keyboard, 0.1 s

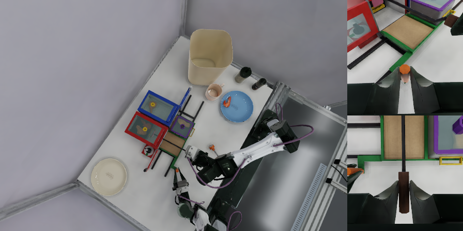R 93 883 -47, -66 66 35, 47 -1 88, 18. L 18 924 -136, -24 15 96, 97 0 24, 16. Camera 986, 0 98 18, 100 0 0

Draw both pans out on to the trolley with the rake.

R> a3 w1 x18 L> x7
